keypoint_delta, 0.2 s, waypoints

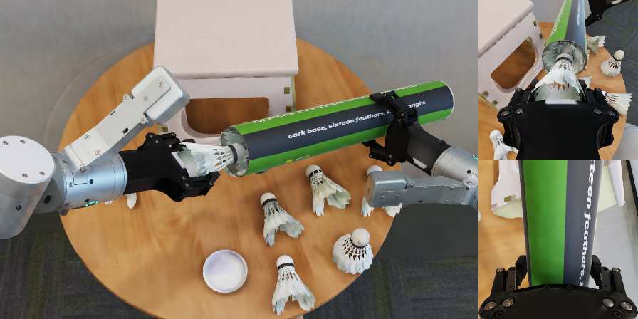R 203 728 482, -55 36 76, 8 -87 48, 67. L -59 632 358, 62 63 47, 58 4 -82, 50. Camera 859, 0 87 50, 100 1 0

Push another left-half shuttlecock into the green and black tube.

R500500500503465519497535481 L518509510497501504502501497
